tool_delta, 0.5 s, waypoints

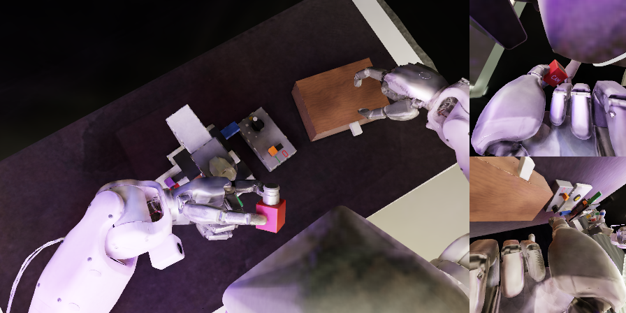R 283 776 294, -53 85 2, 7 7 -100, 50, tips -61 -64 200, -56 -121 199, -28 -76 100, -9 -79 93, 10 -87 83. L 47 582 28, 88 -25 -41, 43 78 45, 34, tips -51 75 197, -50 119 198, -23 75 103, -3 77 97, 16 85 87. Camera 952, 0 98 20, 100 0 0

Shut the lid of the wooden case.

R500500500500500500503t500499500i500501500m500500500 L475498472523424475486t500499500i500500500
